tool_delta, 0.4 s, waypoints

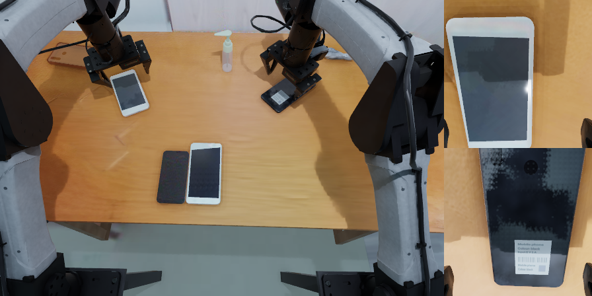R 162 502 430, -2 100 6, 64 6 -77, 96. L -244 491 441, 1 99 11, 91 -5 41, 97. Camera 554, 0 90 43, 100 0 0

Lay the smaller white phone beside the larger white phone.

R500500500500500500499 L502490513503497500501
